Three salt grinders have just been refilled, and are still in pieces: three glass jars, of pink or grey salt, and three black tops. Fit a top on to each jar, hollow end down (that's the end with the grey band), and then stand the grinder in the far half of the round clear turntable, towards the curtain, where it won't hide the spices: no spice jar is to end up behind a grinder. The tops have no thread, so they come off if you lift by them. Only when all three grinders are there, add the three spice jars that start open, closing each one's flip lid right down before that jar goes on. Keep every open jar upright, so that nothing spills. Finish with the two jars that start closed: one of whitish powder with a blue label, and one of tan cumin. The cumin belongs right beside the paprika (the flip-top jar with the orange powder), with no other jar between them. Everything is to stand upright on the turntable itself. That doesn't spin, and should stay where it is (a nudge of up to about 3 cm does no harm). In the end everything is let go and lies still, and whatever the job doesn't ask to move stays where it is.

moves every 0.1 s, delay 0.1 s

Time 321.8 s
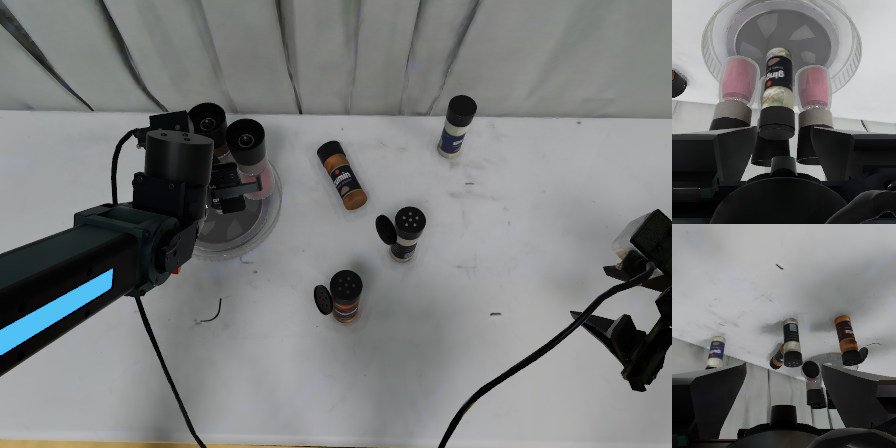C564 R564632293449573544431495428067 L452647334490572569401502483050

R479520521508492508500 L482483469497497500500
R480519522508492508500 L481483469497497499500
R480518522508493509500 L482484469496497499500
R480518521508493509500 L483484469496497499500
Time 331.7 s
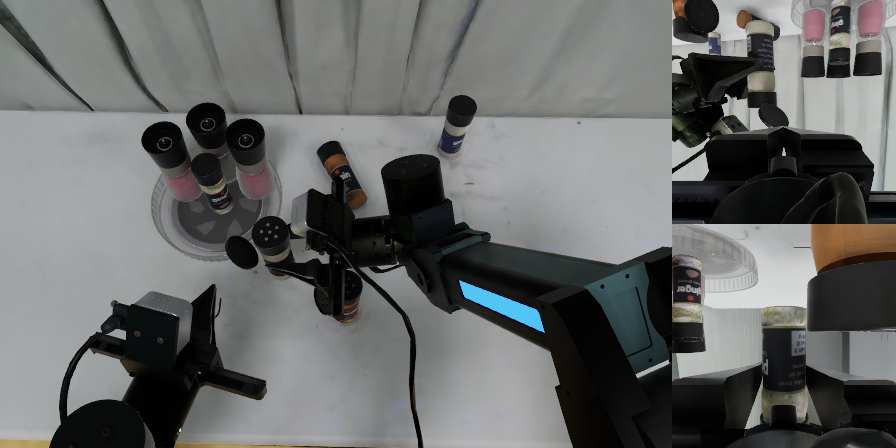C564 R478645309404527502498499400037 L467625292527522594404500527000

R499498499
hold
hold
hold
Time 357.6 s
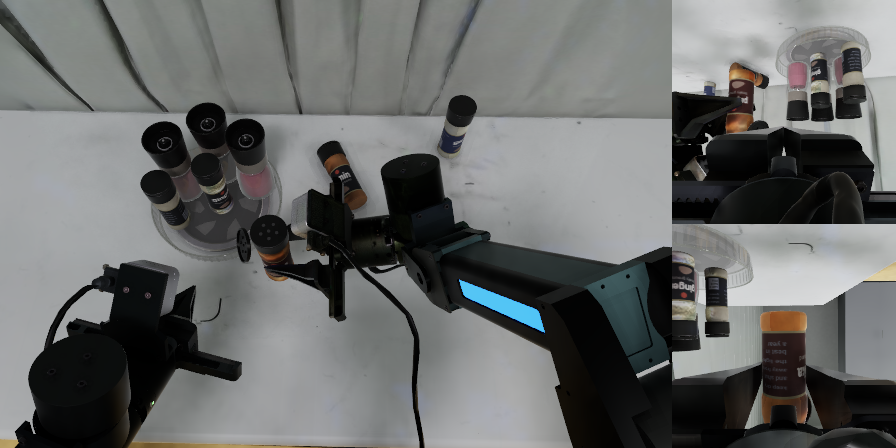C564 R478645309404527500499498400037 L463634294523545586403500526000

R499499502 L520496509513499496500
R499499502 L516495507511499496500
R499499502 L515499505509499497500
L514501504508499498500
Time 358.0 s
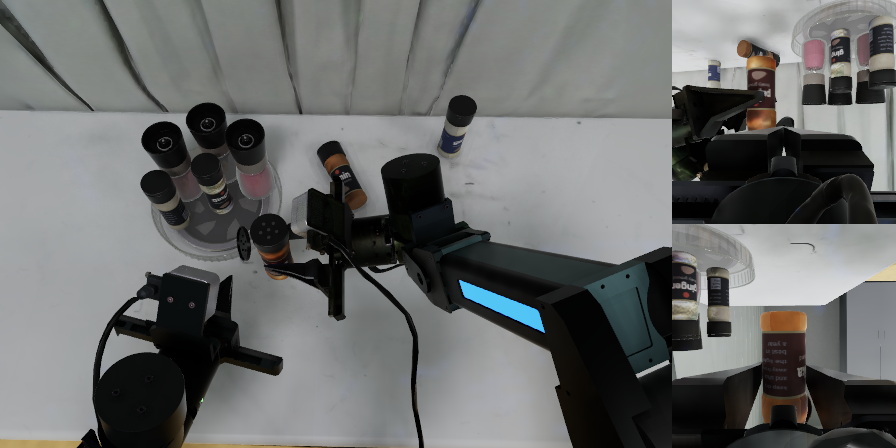C564 R477645309404526501499499400037 L472635297525533591404500527000

L511499503507500498500
L509499502506499498500
L506499501504499498500
L504499502503499499500
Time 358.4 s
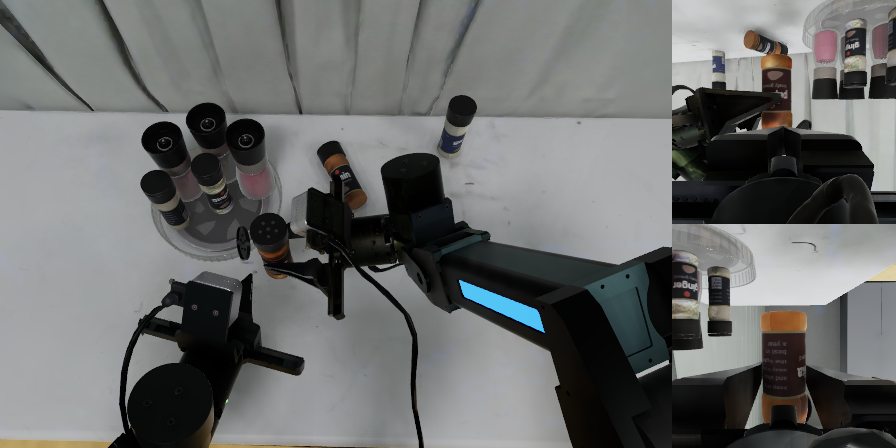C564 R477645309404526501499499400037 L476635298526527593404500527000

L505500502503500499500
L506502501504500499500
L506501501504500499500
L504499501503499499500
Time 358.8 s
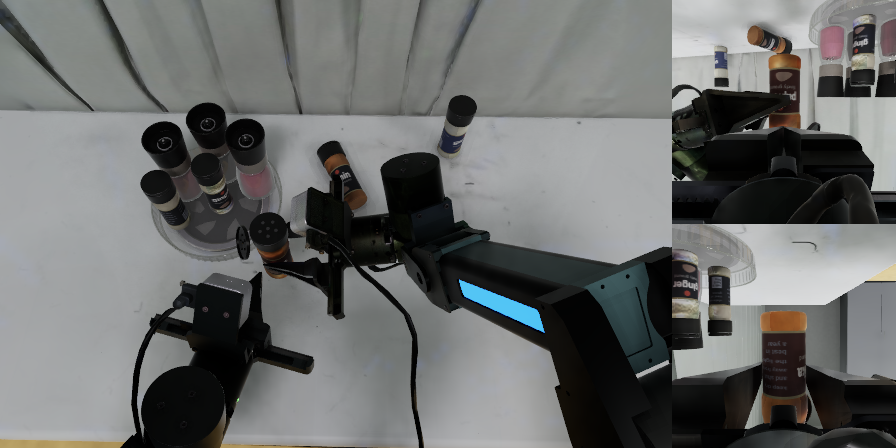C564 R477645309404526501499499400037 L478636299527523594404501527000

hold
hold
L499502498
L499502498
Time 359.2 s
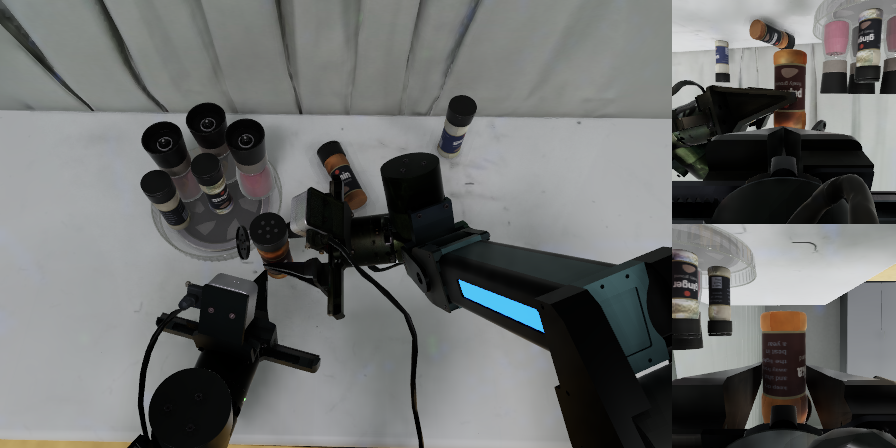C564 R477645309404526501499499400037 L479635299526521594404501527000

L499502499
hold
hold
hold
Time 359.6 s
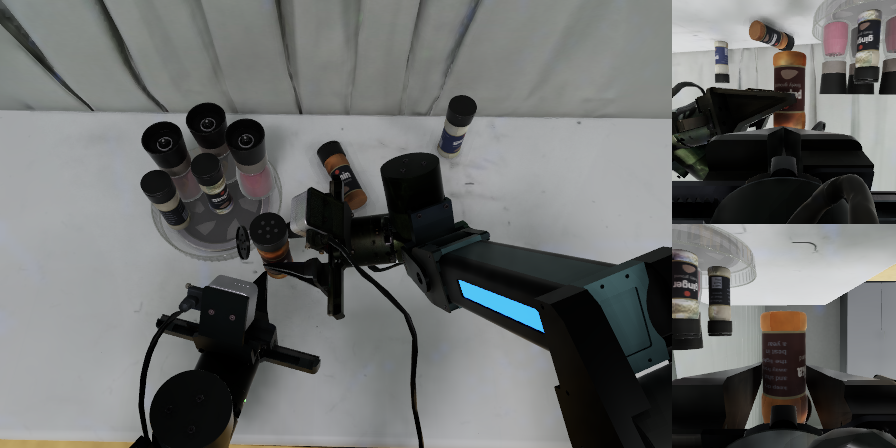C564 R477645309404526501499499400037 L479635299526522594404501526000

hold
L498500502
L497500505
L494500511
L492499515
L491499515
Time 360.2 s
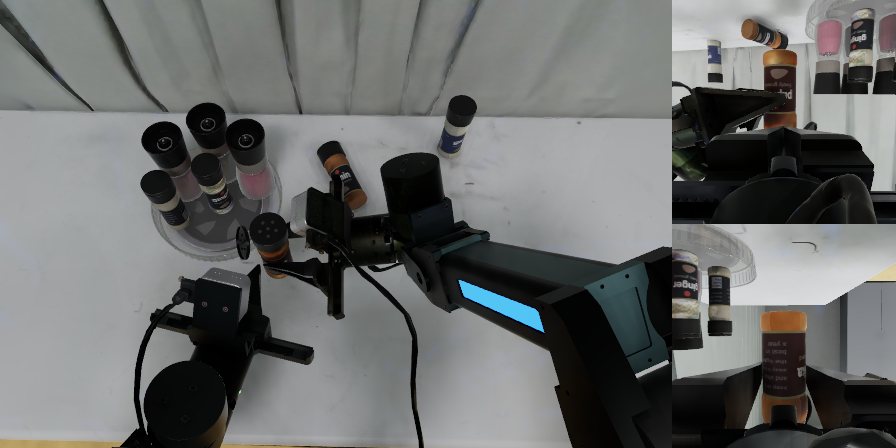C564 R477645309404526501499499400037 L476635303524521595403501525000

L492500512500502501500
L491500507
L490499503
L490495500
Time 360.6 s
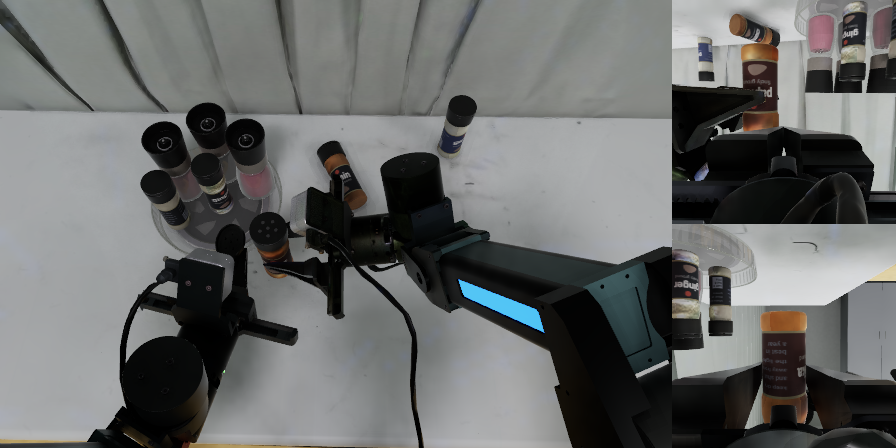C564 R477645310404527501499499400037 L471635306524521595403500525000

L491492498
L493488498
L494486498
L495484498
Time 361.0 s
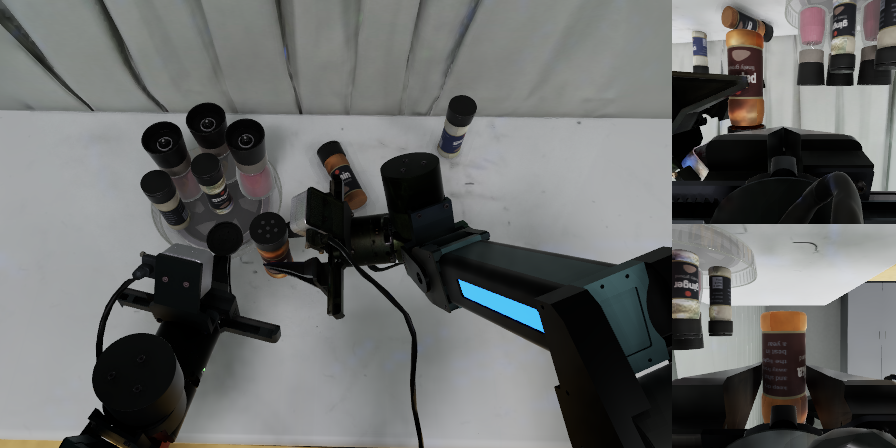C564 R477645310404527501499499400037 L468630305525520595403501525000

L496483498
L500483499
L503483500
L508485501496502502500
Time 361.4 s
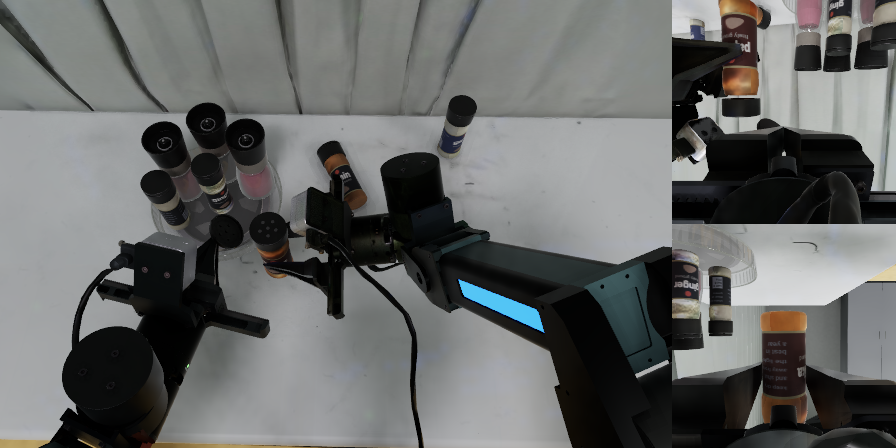C564 R477645310404527501499499400037 L467623305525521595403501525000

L512487503493501502500
L516493503490501503500
L517499504489500503500
L517504504488500503500
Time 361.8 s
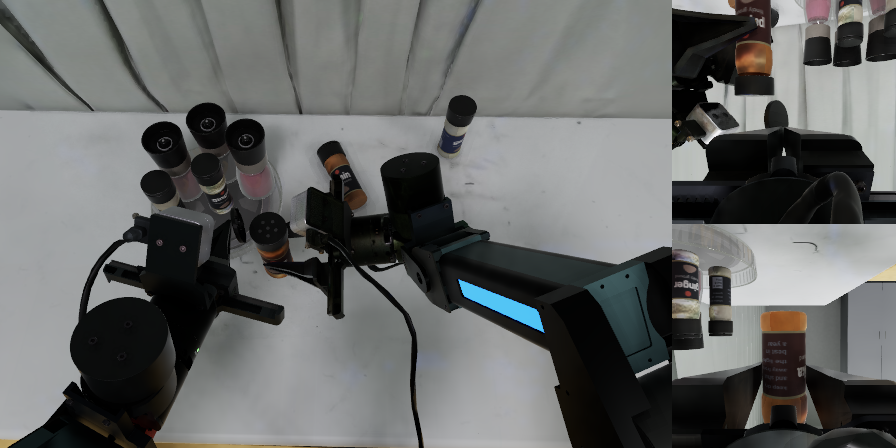C564 R477645310404526501499499400037 L473618307526530592404499527000

L516507504488499502500
L514511503488499502500
L511511503489499502500
L508509502491499502500
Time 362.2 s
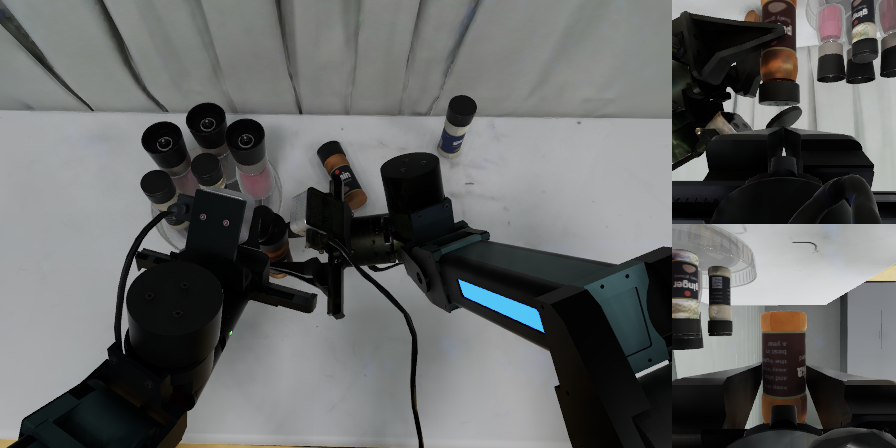C564 R477645309404526501499499400037 L479621308525543587404500528000

L504508501495500501500
L501508501
L500505501
L501504501
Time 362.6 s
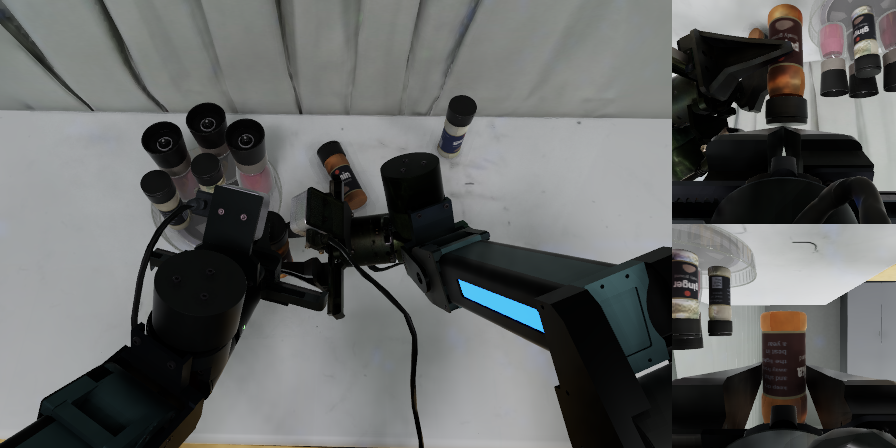C564 R477645309404526501499499400037 L480624308524547585404499528000

L501505501
L500505501
L500505500
R500498500 L500507499
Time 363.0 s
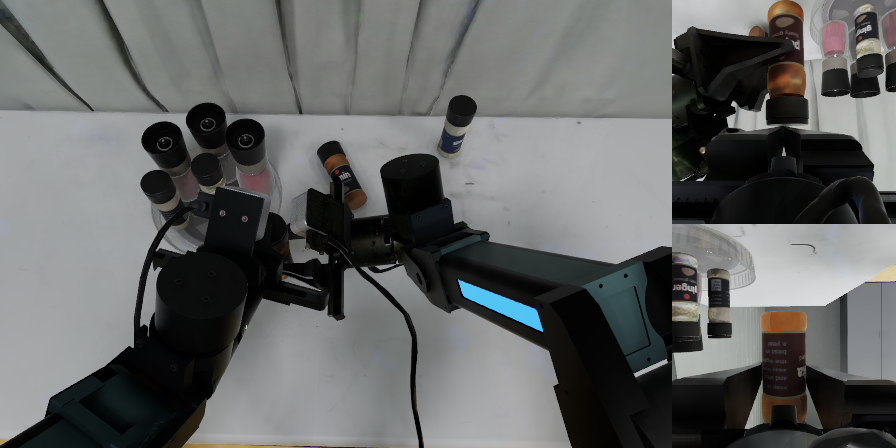C564 R477645309404527501499498400037 L481625309524546586404500528000

R500498500 L499506499
R500498500 L499506498
R500497500 L499505498497500501500
R500498500 L499505498497500501500
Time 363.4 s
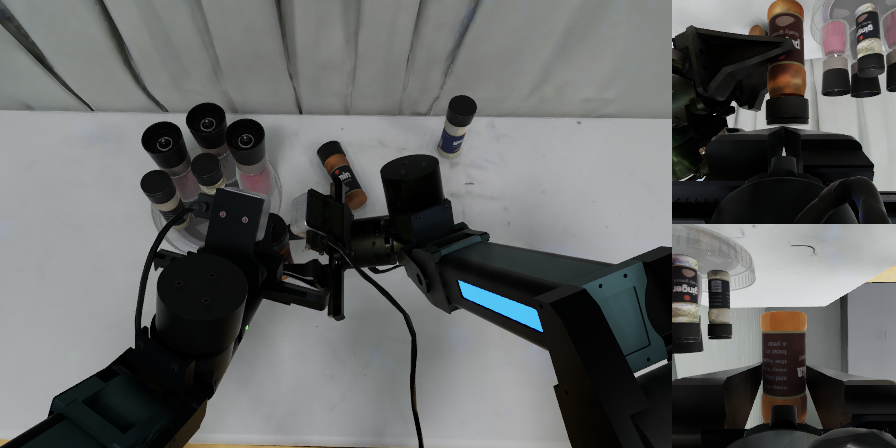C564 R477645309404527501498498400037 L481625309525545586404500528000

R500498500 L499506498497500501500
R500497500 L499505498
R500497500 L499505498
R500498500 L499505498
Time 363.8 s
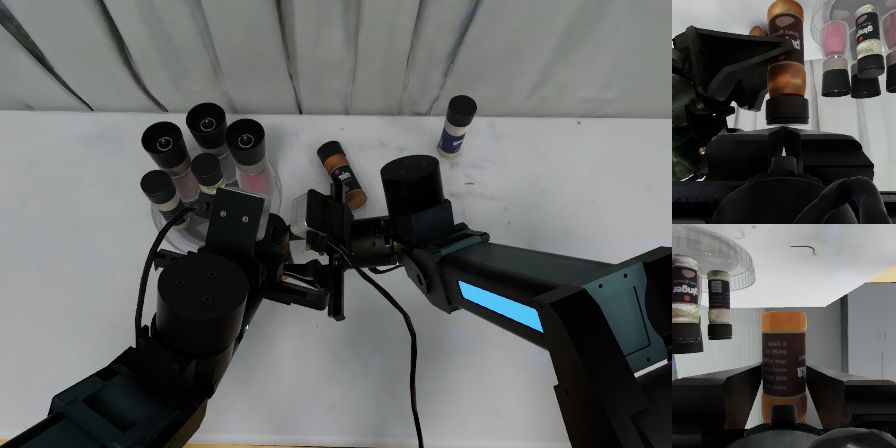C564 R478646309404527501498498400037 L481625309524546586404500527000

R500498500 L499504499
R500498500 L499504499
R499498500 L499503499
R499498500 L499503499
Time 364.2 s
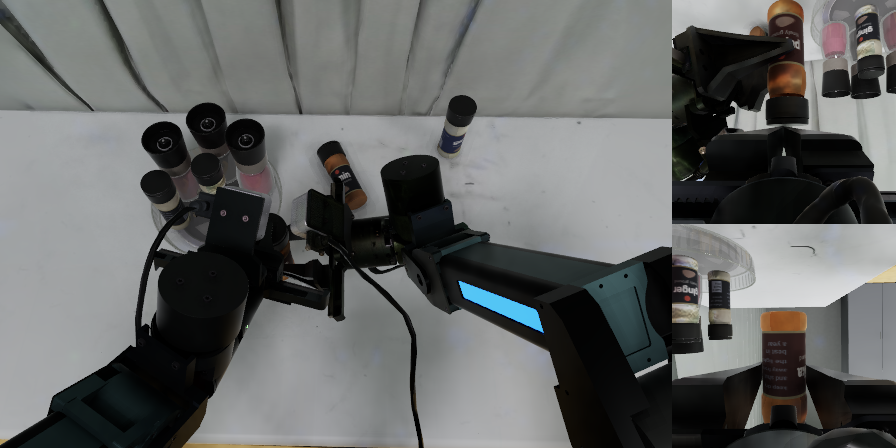C564 R478646309404527501498498400037 L481625309525546585404500528000

L499503499
R500498500 L499498499
R500498500 L499492499
L500491499498507503540
L501492500497514505540
R500502501 L504493500496520507540
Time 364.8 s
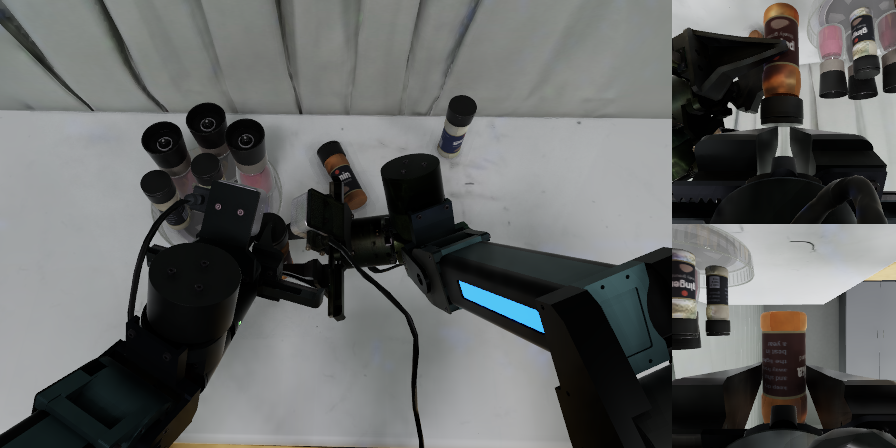C564 R477644309403526500499499400037 L478624309526551582405498531030

R500502501 L509494498496523507534
R500503501 L509495497496524507521
R500504500 L507492499498523507508
R501508499498501498490 L507484504501522506500
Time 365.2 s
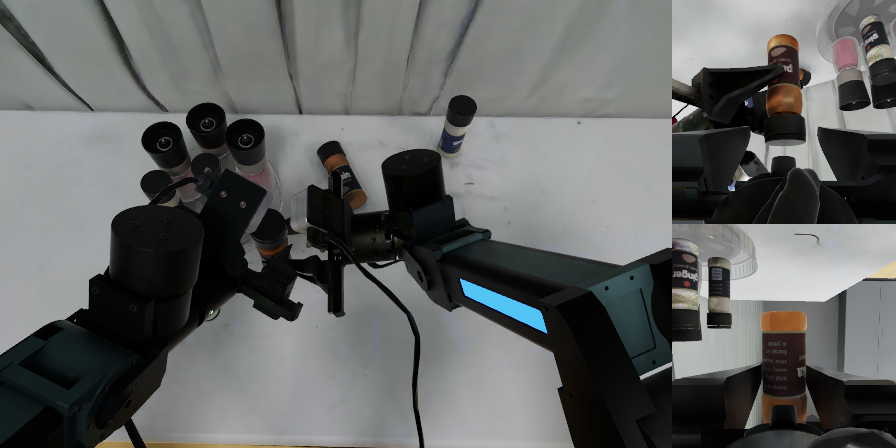C564 R477643310403525500500501400037 L479626307541564565418495556064

R501508499498501498490 L507484505501522506500
R501506500 L506486504501522506500
R501504500 L505487504501522506500
R501503500 L505487504501523506500
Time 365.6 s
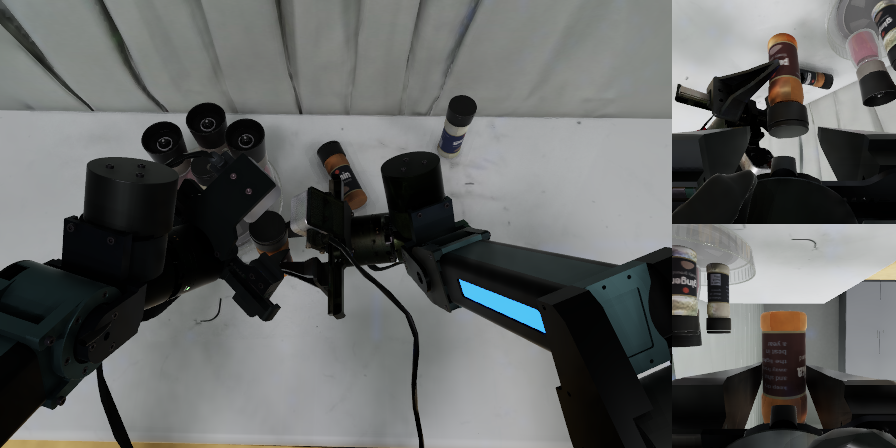C564 R477644309403526501499499400037 L479625306550571549435494576064

L506487504501523506500
L505488503500523506500
L505489503500522505500
L504489503500522505500
